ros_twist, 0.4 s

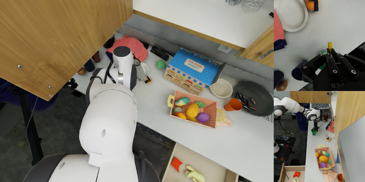R 516 319 306, 1 -2 -100, -56 -83 1, 12. Camera 279 62 1053, 31 24 -92, 61 -79 0

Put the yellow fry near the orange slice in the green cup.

twist: {linear: {x: -0.051, y: 0.046, z: -0.003}, angular: {x: 0.02, y: 0.04, z: 0.01}}
gripper: {position: 0.000}
